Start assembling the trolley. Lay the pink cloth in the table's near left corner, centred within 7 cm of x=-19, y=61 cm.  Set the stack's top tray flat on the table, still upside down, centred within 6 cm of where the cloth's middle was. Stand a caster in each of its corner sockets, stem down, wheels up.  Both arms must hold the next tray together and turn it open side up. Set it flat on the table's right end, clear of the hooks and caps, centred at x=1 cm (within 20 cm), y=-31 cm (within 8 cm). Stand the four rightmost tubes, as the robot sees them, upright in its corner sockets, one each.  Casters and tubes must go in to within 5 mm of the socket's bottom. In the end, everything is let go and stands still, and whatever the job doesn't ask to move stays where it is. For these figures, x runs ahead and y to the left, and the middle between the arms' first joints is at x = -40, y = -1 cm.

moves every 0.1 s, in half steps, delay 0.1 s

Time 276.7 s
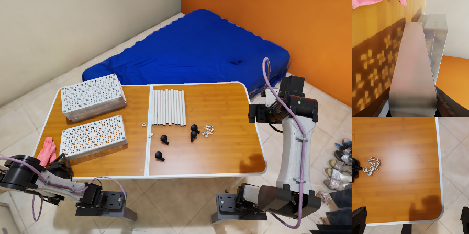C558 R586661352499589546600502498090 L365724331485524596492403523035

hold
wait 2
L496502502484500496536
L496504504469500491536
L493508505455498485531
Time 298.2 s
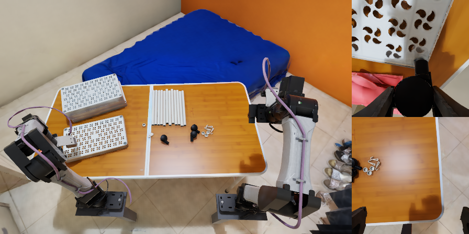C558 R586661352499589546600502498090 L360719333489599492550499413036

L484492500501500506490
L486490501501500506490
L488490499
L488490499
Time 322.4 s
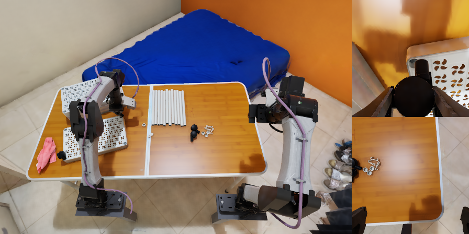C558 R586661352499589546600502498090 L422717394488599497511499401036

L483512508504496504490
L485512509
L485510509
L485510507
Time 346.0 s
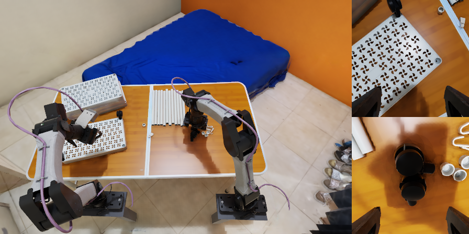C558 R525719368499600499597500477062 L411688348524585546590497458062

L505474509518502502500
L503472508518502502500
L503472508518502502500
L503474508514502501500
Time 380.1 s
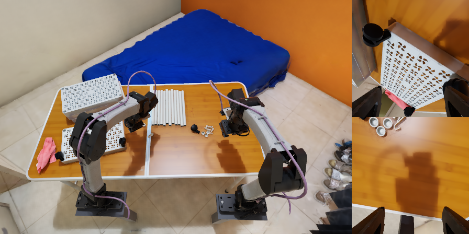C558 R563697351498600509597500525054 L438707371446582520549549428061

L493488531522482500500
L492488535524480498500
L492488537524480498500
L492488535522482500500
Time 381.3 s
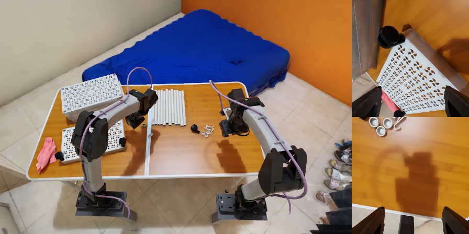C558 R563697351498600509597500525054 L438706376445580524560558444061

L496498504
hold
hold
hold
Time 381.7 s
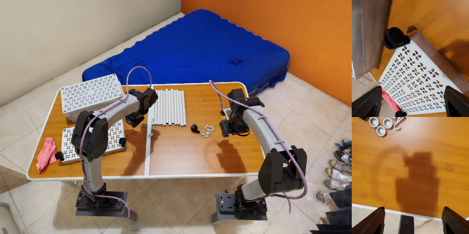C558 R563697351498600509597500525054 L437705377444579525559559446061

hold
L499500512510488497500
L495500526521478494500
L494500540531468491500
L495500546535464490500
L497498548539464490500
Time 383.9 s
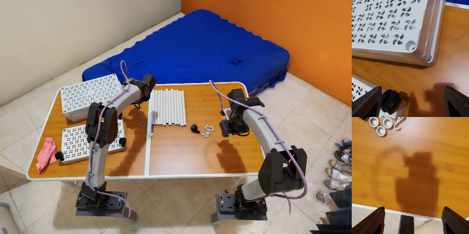C558 R563698351498600509597500525054 L432705407437566540574537556061

L495496550546466487500
L495498534533476491500
L495498530531478491500
L495498528527480493500
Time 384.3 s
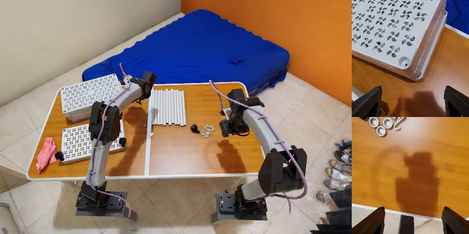C558 R563698351498600509597500525054 L431705413434562543566520572061

L497496532529480493500
L498498524521486496500
L498502518517490496500
L498502518514490497500
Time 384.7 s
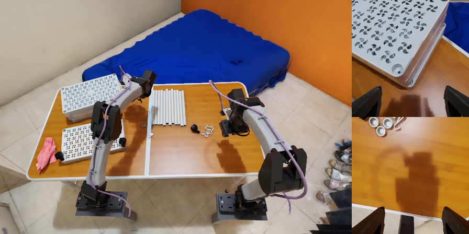C558 R563698351498600509597500525054 L431705416433560544560509579061

L498502522514490497500
L498502524514490497500
L496504518510492499500
L497502512508496499500
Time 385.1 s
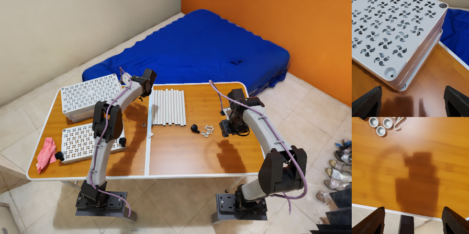C558 R563698351498600509597500525054 L431705419433558545557502582061

L499502506
L500502504
hold
hold
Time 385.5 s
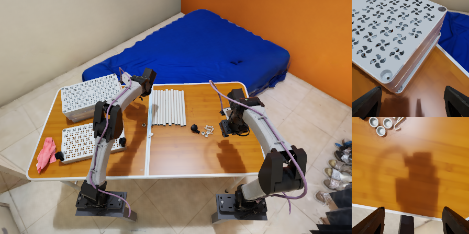C558 R563698351498600509597500525054 L431705420433558546556499583061

hold
L498504498
L498504498
hold
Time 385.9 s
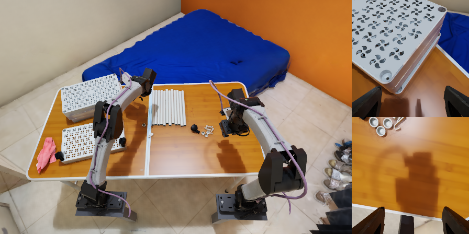C558 R563698351498600509597500525054 L430705420432558546555499583061

hold
hold
L500500500498500502460
L500500500498500502460
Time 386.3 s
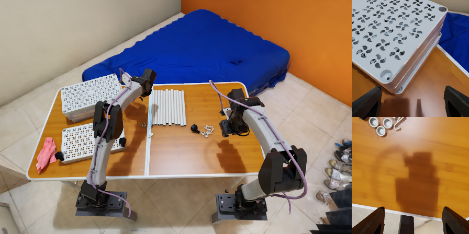C558 R563698351498600509597500525054 L430706420432557546555499583052

L500500500498500500460
L502500500498500500478
L502500500498500500490
hold
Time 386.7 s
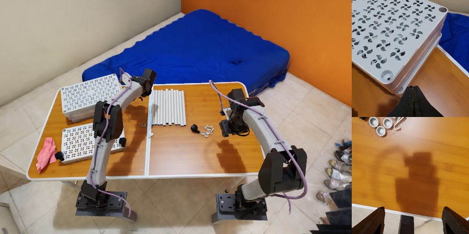C558 R563698351498600509597500525054 L430705420432557546555499583000

hold
hold
L495516512500496500500
L489528525502494498500
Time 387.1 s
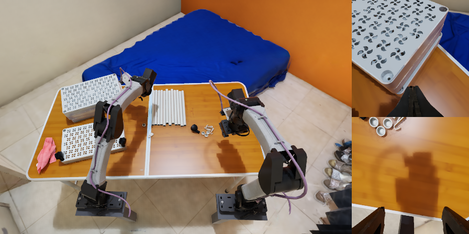C558 R563698351498600509597500525054 L430706420432557545555500583000

L489540525504494498500
L489544513
L489534505
L492526503
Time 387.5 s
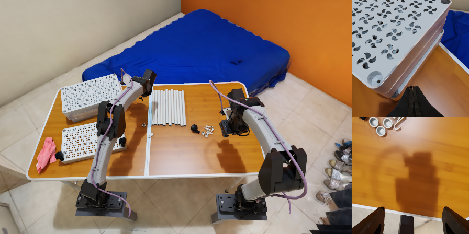C558 R563698351498600509597500525054 L429711423431557544554501584000

L484518498
L478506498
L472492497506500499500
L472476497508502497500
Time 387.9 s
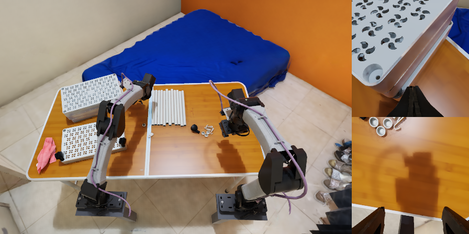C558 R563698351498600509597500525054 L427718422430558541553503585000

L472458497513502495500
L476444498515502493500
L474442495515502493500
L469450491513502495500
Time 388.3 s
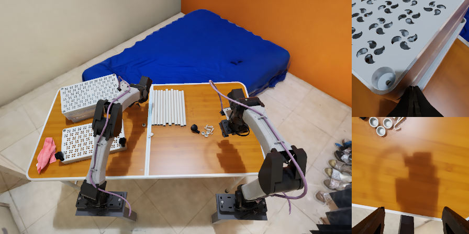C558 R563698351498600509597500525054 L423719419430558541553504585000

L467460487510500497500
L465464484508500497500
L468466483508500497500
L472464481511502495500
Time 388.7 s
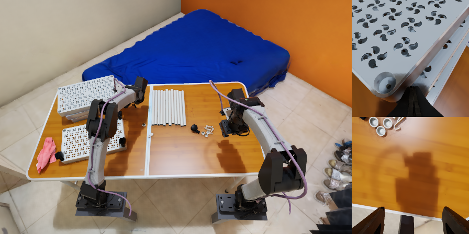C558 R563698351498600509597500525054 L418718416429557541552503585000

L474464481511502495500
L470466481509502495500
L470466483509502495500
L474468481509502495500
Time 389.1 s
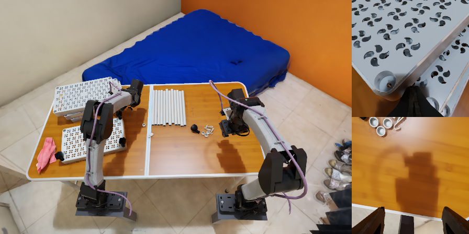C558 R563698351498600509597500525054 L413718411429557541552504585000

L483468486509502495500
L493470491509502495500
L510468497509502495500
L522466496509500495500
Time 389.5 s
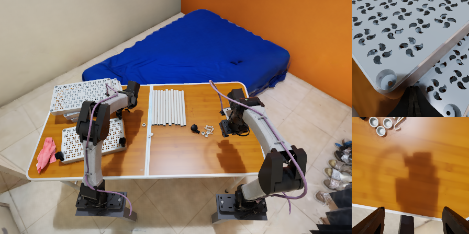C558 R563698351498600509597500525054 L410718409428557540552505586000

L529458487509500495500
L530452481509500495500
L530446479511500495500
L522446484511500495500
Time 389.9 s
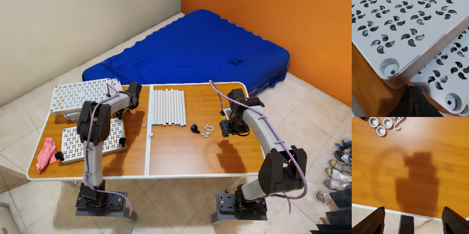C558 R563698351498600509597500525054 L413717407429558539552506586000

L522444478511500495500
L527446473510502497500
L525454474508502497500
L518460482508502499500
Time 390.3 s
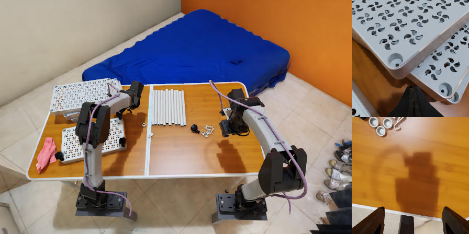C558 R563698351498600509597500525054 L416713404430558541552503585000

L507468489508500499500
L501472490506498499500
L501472492506500499500
L501472492506500499500
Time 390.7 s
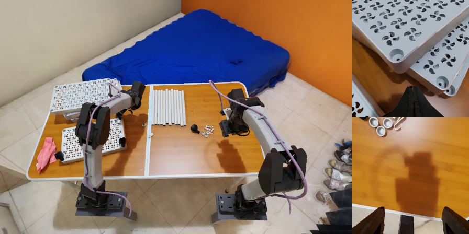C558 R563698351498600509597500525054 L417712404430558541553503585000

L501474494508500499500
L502480498506500499500
L504492500
L504502502
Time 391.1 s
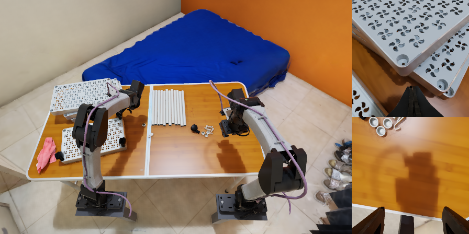C558 R563698351498600509597500525054 L417708402430557543552501585000

L504504502
L502504502
L500504502
L500504502
L500504502
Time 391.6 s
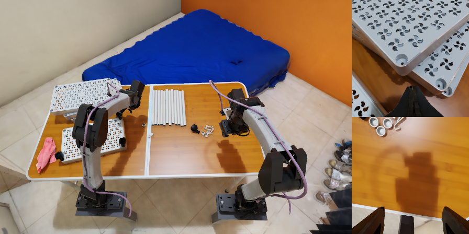C558 R563698351498600509597500525054 L417708402430557543552500585000

L500504502
L500504500
L500504500
L500504500
L500504500
L500504500
L500504500
hold
L500504500
hold
L494502499490510499540
L490500499482518498540
L486498497474526495540
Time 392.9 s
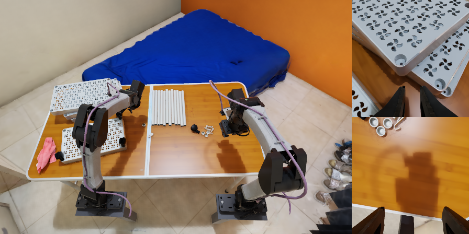C558 R563698351498600509597500525054 L417709402431558543554501584027

L484488498473530493535
L472468497473536493527
L466458497473542491510
L458456494473548493500
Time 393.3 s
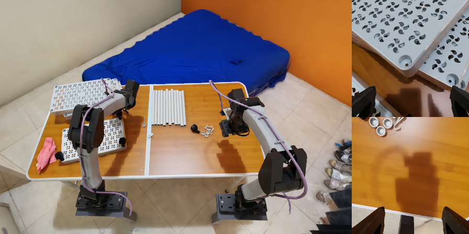C558 R563698351498600509597500525054 L413709401437565542564513576073

L454458495475554493500
L450464495476558496500
L450470497478562496500
L446470498484564500500
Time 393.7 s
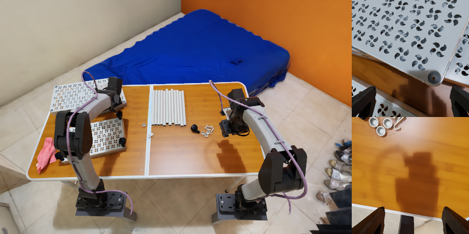C558 R563698351498600509597500525054 L403705398447573544578522559073

L444470500490566503500
L440470498495568508500
L438466502501568510500
L435466503505568515500
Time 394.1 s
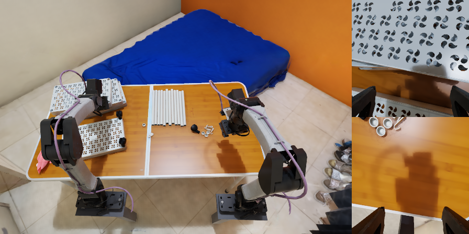C558 R563698351498600509597500525054 L392705395456577547588527538073

L435464507510568519500
L464464516512554515500
L464462516514552520500
L458458516518554524500
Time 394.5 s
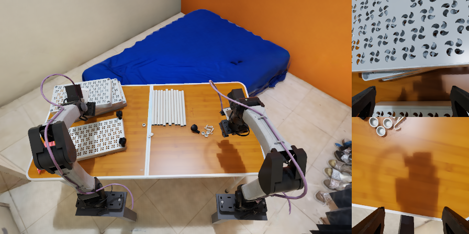C558 R563698351498600509597500525054 L378705391463577553593534515073

L443460506519556528500
L430460501521554534500
L437458506522556538500
L447456511524558541500
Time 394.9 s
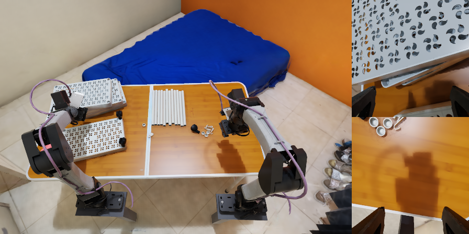C558 R563698351498600509597500525054 L368706388467573560590543497073

L450454513524558545500
L450454513523556547500
L454460513523554549500
L457470512521552548500
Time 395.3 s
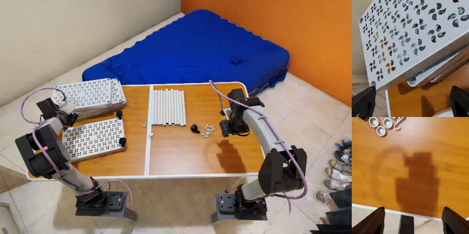C558 R563698351498600509597500525054 L357704385469564570577560480073

L461482512519550548500
L463490510517548550500
L469490509517548552500
L471488509517548552500
